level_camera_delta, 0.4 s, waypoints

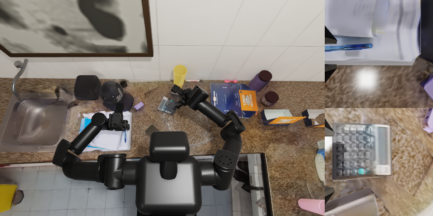R 101 1163 525, -36 91 18, 43 -1 90, 73. L -275 1156 326, 1 100 5, 100 -1 2, 31. Camera 1255, -1 92 38, 100 1 0

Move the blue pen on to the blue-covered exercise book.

R496500500498496497499 L496503489495499501499
